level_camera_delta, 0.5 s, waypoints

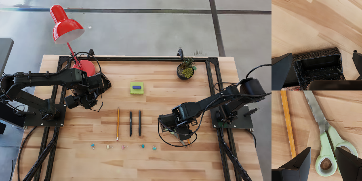R 205 982 239, 1 100 0, -98 0 -21, 32. L -245 917 363, 1 100 1, -87 1 -49, 79. Camera 1029, 0 91 41, 100 0 0

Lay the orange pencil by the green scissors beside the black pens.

R551515492500493500501 L500500500500500500501
